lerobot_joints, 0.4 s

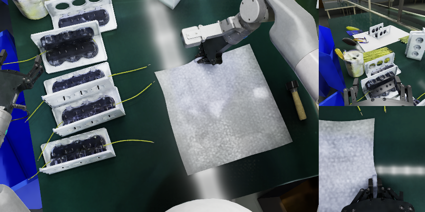R joints 72 26 -88 -48 22 0 70, 521 -106 20, -8 46 -88, 97 23 4, 9. L joints 2 13 -31 -125 -1 50 -47, 468 323 245, 93 -25 -26, -26 -97 -1, 70. Camera 124 49 1062, 25 -2 -97, -9 -100 0
{"right_j1.pos": 71.7, "right_j2.pos": 26.1, "right_j3.pos": -88.2, "right_j4.pos": -48.0, "right_j5.pos": 22.2, "right_j6.pos": -0.4, "right_j7.pos": 70.1, "right_grip.pos": 12, "left_j1.pos": 2.1, "left_j2.pos": 12.7, "left_j3.pos": -31.2, "left_j4.pos": -124.8, "left_j5.pos": -1.4, "left_j6.pos": 49.8, "left_j7.pos": -47.4, "left_grip.pos": 100}

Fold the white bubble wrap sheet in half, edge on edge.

{"right_j1.pos": 73.4, "right_j2.pos": 46.0, "right_j3.pos": -85.2, "right_j4.pos": -80.2, "right_j5.pos": 20.4, "right_j6.pos": 7.3, "right_j7.pos": 58.6, "right_grip.pos": 0, "left_j1.pos": 2.1, "left_j2.pos": 12.7, "left_j3.pos": -31.2, "left_j4.pos": -124.8, "left_j5.pos": -1.4, "left_j6.pos": 49.8, "left_j7.pos": -47.4, "left_grip.pos": 100}
